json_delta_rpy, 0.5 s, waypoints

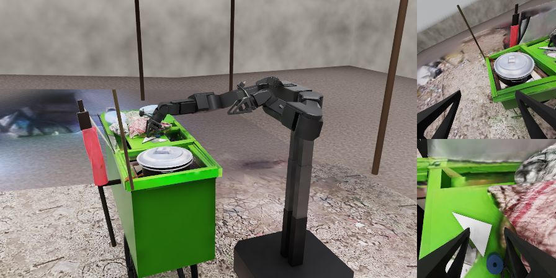R 732 -241 29, 55 -4 -83, -7 -100 0, 63. L 426 219 249, 93 0 -37, -13 -94 -31, 99. Camera 1081 1683 702, -32 -88 -34, -94 35 0

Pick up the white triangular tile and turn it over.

{"right": {"position": {"x": 22.7, "y": 36.1, "z": 12.4}, "rotation": {"roll": -0.4, "pitch": -7.3, "yaw": -14.5}, "grip": 0.96}}
